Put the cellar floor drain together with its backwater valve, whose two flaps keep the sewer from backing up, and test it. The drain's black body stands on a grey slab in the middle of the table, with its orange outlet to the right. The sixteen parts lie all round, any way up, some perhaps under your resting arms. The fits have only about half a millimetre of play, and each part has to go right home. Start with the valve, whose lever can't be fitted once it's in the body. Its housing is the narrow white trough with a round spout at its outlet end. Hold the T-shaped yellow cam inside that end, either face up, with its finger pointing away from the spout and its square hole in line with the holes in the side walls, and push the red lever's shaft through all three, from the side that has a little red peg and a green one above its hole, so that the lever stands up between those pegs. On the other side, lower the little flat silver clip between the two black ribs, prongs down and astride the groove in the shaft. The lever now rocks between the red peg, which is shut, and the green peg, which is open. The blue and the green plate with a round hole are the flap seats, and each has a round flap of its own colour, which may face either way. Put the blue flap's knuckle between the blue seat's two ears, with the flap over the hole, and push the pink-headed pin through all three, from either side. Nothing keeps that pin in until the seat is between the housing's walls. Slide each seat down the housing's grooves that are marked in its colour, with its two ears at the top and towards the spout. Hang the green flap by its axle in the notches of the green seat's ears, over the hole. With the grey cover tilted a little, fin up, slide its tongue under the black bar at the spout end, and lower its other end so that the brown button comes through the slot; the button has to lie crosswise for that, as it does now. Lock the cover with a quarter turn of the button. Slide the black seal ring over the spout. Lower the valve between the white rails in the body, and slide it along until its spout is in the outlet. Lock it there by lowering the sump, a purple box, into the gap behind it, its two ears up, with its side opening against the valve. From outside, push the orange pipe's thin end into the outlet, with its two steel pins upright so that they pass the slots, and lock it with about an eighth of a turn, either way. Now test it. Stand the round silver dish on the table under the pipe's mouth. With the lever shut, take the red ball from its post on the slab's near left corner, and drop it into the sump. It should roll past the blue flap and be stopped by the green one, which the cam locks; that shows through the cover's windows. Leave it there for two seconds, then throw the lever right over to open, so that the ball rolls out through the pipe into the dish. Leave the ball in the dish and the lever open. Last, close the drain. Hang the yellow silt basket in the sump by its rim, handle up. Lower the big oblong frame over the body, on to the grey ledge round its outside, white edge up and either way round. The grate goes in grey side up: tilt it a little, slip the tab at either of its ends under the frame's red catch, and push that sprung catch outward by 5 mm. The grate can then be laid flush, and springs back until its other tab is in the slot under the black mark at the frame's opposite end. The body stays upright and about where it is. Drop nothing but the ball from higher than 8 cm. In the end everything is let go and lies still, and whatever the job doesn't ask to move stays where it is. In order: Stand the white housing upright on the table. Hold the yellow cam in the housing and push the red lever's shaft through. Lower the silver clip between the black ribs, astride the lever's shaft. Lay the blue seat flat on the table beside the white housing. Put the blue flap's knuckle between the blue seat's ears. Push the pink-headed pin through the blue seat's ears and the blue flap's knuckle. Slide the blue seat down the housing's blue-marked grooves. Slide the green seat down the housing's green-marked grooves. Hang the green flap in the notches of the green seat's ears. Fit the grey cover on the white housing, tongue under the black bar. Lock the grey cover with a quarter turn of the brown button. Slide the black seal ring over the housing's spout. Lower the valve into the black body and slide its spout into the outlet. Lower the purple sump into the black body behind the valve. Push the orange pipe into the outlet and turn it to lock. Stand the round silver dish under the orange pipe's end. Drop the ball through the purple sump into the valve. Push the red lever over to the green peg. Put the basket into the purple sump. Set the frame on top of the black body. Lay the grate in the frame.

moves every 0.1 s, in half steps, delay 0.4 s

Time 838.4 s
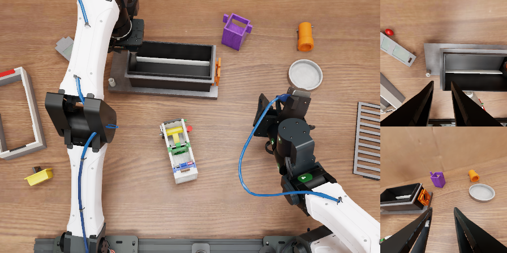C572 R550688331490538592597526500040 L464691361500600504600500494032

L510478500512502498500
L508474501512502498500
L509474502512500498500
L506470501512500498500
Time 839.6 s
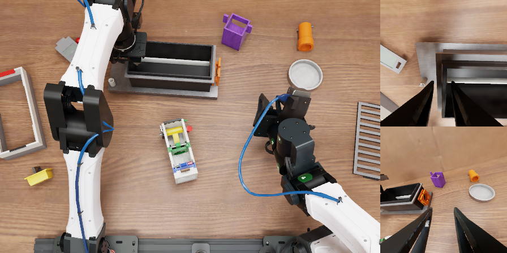C572 R550688331490538592597526500040 L464704361500600502600500494032

L505466503510500498500
L504476501508500499500
L504492499
L504506499
L504510499
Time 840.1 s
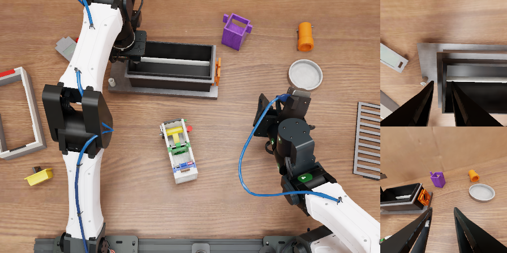C572 R550688331490538592597526500040 L464701361500600504600500494032

L504510501
L504510499
L504508499
L502506500
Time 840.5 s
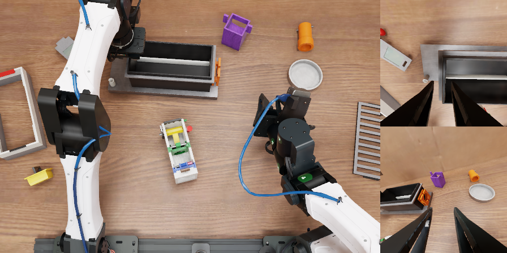C572 R550688331490538592597526500040 L464698361501600508600500494032

L500504500
L500504500
L500504500
L500504500
L500504500
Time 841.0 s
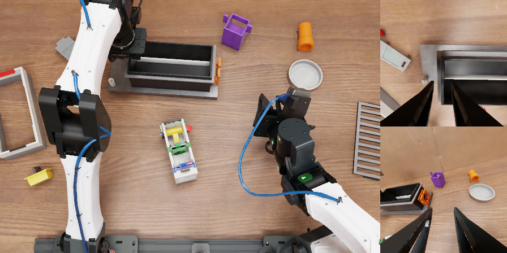C572 R550688331490538592597526500040 L465698361501600507600500494032

L500504500
L500504500
L500504500
L500504500
L500504500
hold
L500504500498500500468
L500504500498500500468
L500504502498500500491
L500504502500500500496
L500504502500500500495
L500504500500500500495
hold
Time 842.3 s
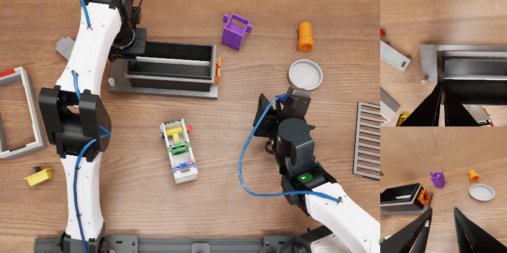C572 R550688331490538592597526500040 L465698361501600507600500494006

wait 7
L502496500499500504495
L506490497499500506495
L506486491499496508495
L507484484501492508495
L510484476501488506495
L509484462499482506495
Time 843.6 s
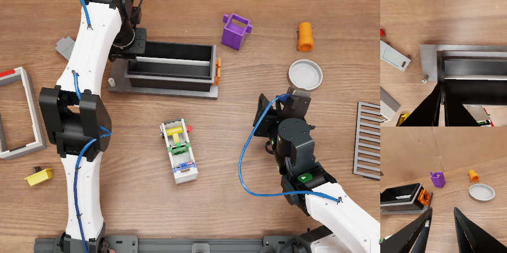C572 R550688331490538592597526500040 L465698361500600507600500494006

L511484451498478502495
L512484445498472500495
L514484443498472498495
L516484442498472498495
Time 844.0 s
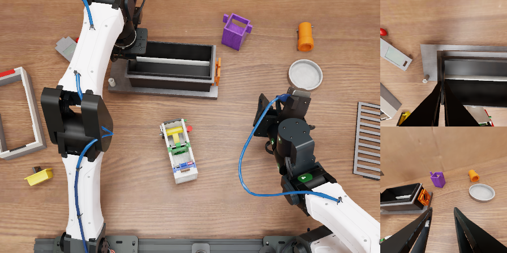C572 R550688331490538592597526500040 L465698361498600507600503494006

L516484442497472496495
L517484446497474496495
L518484452497478494495
L516486456497480494495
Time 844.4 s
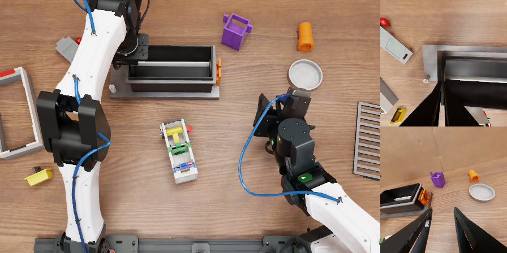C572 R550688331490538592597526500040 L465698357494599509600506502006

L515488459499480492495
L513488461499482492495
L512494465498484488495
L509498470497488486495
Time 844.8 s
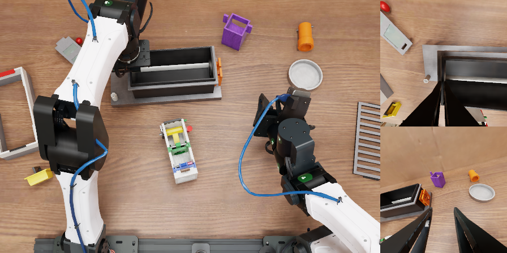C572 R550688331490538592597526500040 L465698352492599508599507510006

L509502470496488487495
L509500470494488487495
L509500470494488487495
L509500472494488487495
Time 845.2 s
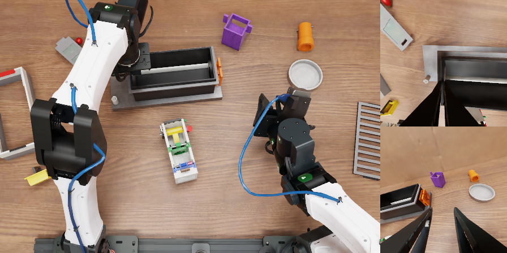C572 R550688331490538592597526500040 L465698350492599509599507513006

L509500470492488487495
L509500470492488487495
L509500472492488487495
L509500474494488487495
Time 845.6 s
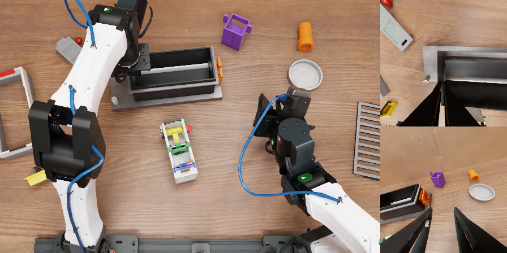C572 R550688331490538592597526500040 L465698350493599511599506513006

L509500474494488487495
L506500479494492489525
L505500483495494493525
L502496491497498496516
L496492499500502502500
L496492499
L496490499
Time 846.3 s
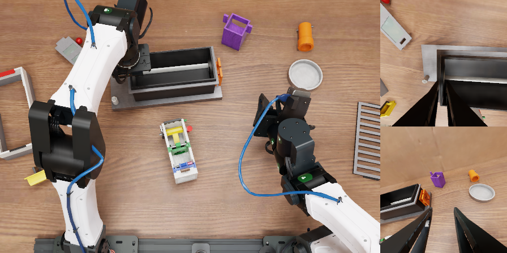C572 R550688331490538592597526500040 L466699349494599510599504515022

L498488498
L498488498
L498488500
L498488498
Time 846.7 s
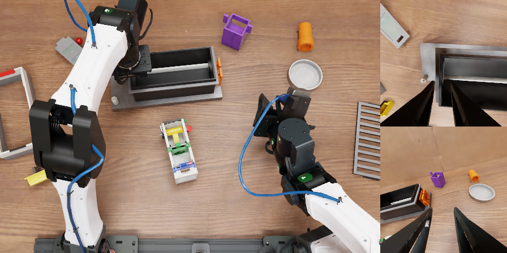C572 R550688331490538592597526500040 L466700349495599509599504515030

L498488502
L498488502
L499488504
L498490502
L498492502
L498494500
L498494500
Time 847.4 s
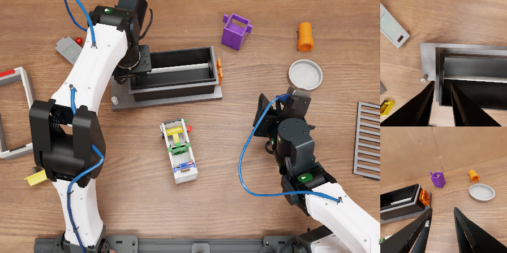C572 R550688331490538592597526500040 L466699349495599509599504515030

L498494500
L498494500
L498494500
L498494500
L498494500
L500494500
L500494500
L500494500
L500494500
L500496500
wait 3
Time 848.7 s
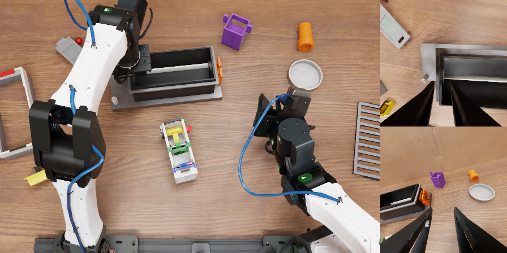C572 R550688331490538592597526500040 L466699349495599509599504514030

hold
L503490506502500500540
L506478513506500499540
L508464519508502499533
L508458519508502501516
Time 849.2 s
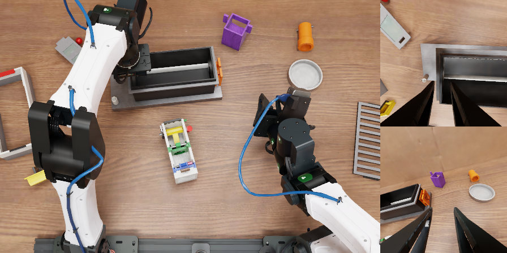C572 R550688331490538592597526500040 L466698349495599510599504514030

L500462510504500501507
L493470505500496502500
L473484509500480502500
L455496519502464502500
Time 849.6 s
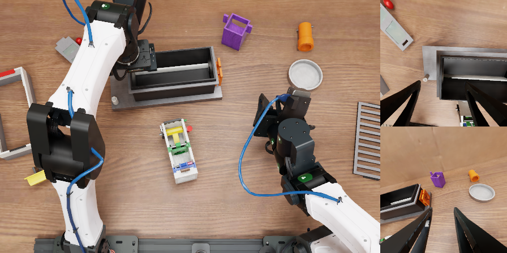C572 R550688331490538592597526500040 L466694351495599512599503514082

L432510527502454500500
L414520532500450500500
L428530528498458500500
L432548529494462501500
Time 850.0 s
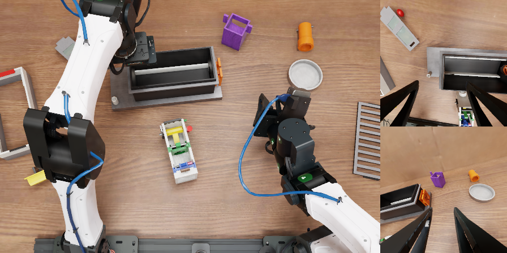C572 R550688331490538592597526500040 L465687351494599514598504517085

L432558531494464499500
L430560531494464499500
L429568531496462499500
L437570532500464500500
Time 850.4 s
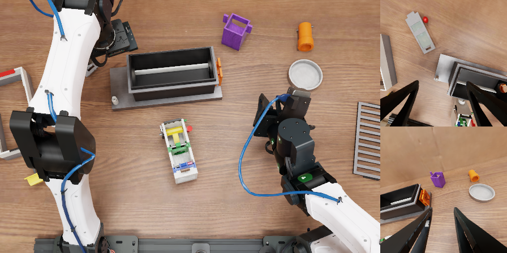C572 R550688331490538592597526500040 L454684355491598517593502537085

L445572531500466500500
L462566517494474499500
L473574507491478498500
L481576510494480499500
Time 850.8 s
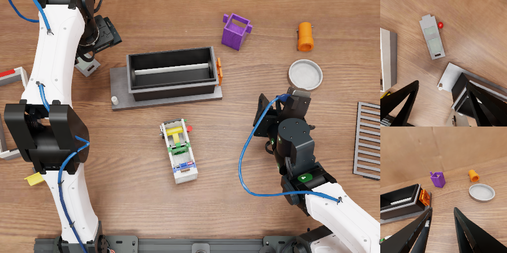C572 R550688331490538592597526500040 L442688360489598516584501554085

L483574505494480499500
L483578495487480498500
L484578493487482498500
L485578495487484498500
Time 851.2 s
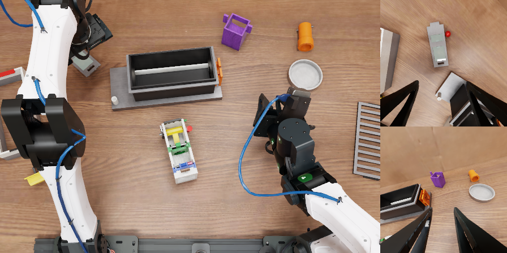C572 R550688331490538592597526500040 L437692364487597518577499563085

L484578493487486498500
L484578493488486500500
L486578490488486500500
L488572490487488498500
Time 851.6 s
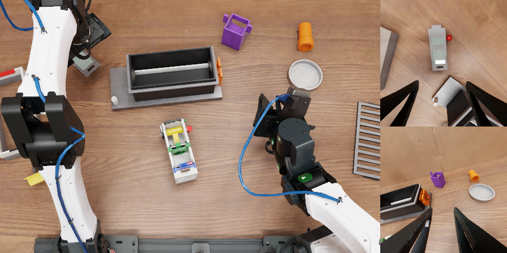C572 R550688331490538592597526500040 L436695365486597519573497569085

L490566490487492498500
L490562490487494498500
L492562489486494499500
L494560489486494499500
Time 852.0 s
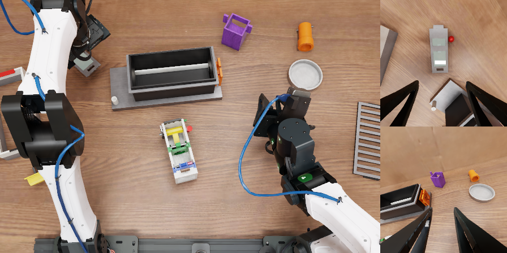C572 R550688331490538592597526500040 L435697365485597520570496571085

L494560491487494498500
L494548491490496500500
L497528492494498499500
L498508498
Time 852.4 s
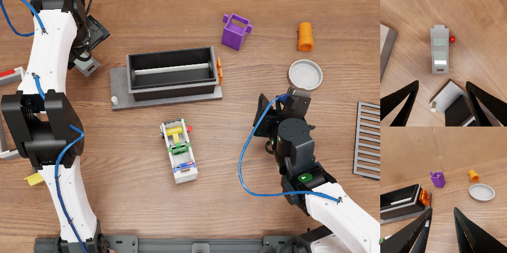C572 R550688331490538592597526500040 L434699365485597519569496573085

hold
hold
hold
L498518502
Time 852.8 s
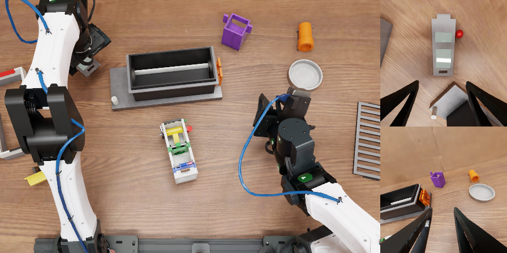C572 R550688331490538592597526500040 L433705364485598513567500574085

L495536505
L492552499
L491558496
L495540495
L497530496496500501500
L498526498
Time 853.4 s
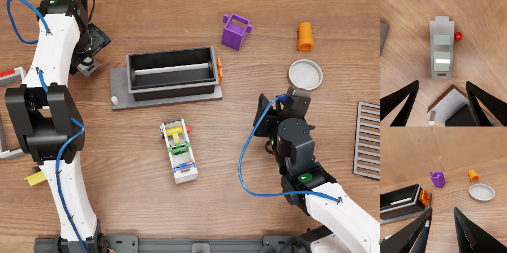C572 R550688331490538592597526500040 L433707365485598516567498574085

L498524498
L497526496
L495522497
L496520499
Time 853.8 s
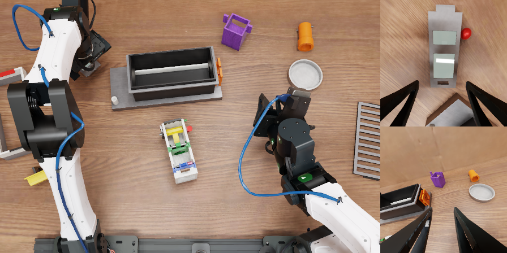C572 R550688331490538592597526500040 L432715366485598514566499575085

L495520497
L498520498
L497522496
L497516496
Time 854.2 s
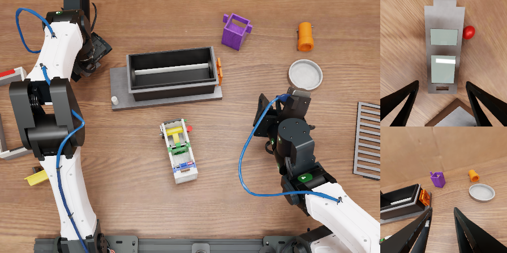C572 R550688331490538592597526500040 L431718366485598514566499575085

L497510494
L497504496
L499502496
L499502496
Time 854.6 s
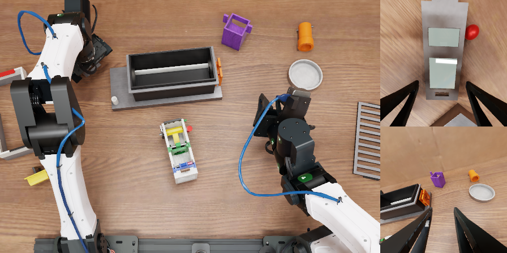C572 R550688331490538592597526500040 L431721366485598514566499575085

L499502496
hold
hold
L500500500500502500460
L500500500500502500460
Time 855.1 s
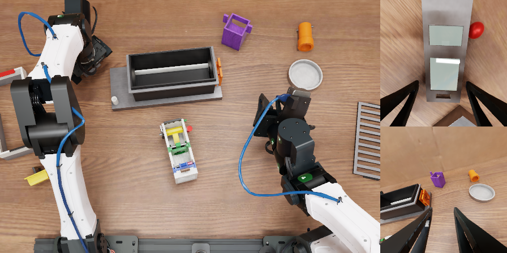C572 R550688331490538592597526500040 L431722366485598513566500575085

L500500500500500500460
L500500500500500500460
L500500500500500500460
L500498500500500500460
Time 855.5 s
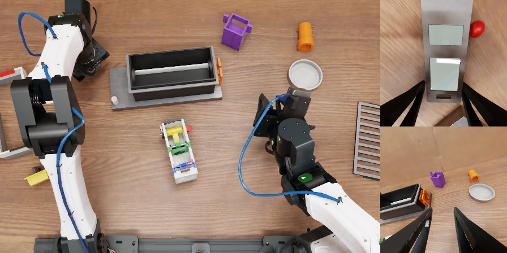C572 R550688331490538592597526500040 L431722366485598513566500575063

hold
hold
hold
hold
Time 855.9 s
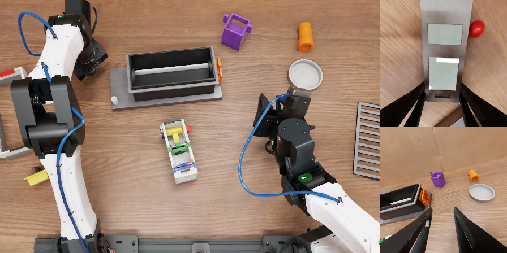C572 R550688331490538592597526500040 L431722366485598513567501575054

R496500501492494510500 L500472512506500501490
R492500499486490521500 L498444525512500500490
R489488504490490524500 L497436529514500499490
R476468511495488529500 L504408522518502489490
R471468509492486532500 L510390510518504476490
R473470509490486532500 L515376503521506472490
R465468508490486534500 L530360507528508466490
R459466508488484535500 L547358502530508462490
